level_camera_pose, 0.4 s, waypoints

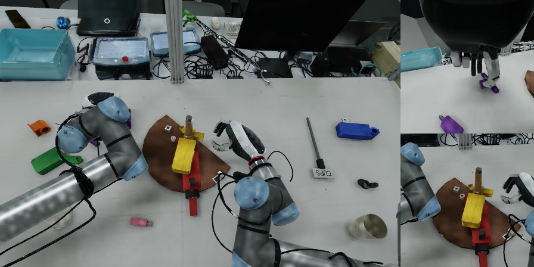R 93 718 407, -89 39 22, 23 -4 97, 33, tips -29 111 190, -30 159 192, -52 159 185, -19 106 114, -62 116 85. L -308 788 533, 49 87 9, 17 0 -98, 41, tips -66 -100 179, -64 -161 181, -84 -159 173, -37 -102 119, -79 -117 77. Camera 844, 4 86 50, 100 -5 0
R523679352411539522523496597033t500500500i500500500m500500500r500500500l500500500 L423697383549587509517500402041t500500500i500500500m500500500r500500500l500500500

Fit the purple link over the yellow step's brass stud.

R523679352411539522523496597040t500501500 L426704384549586510517501402038
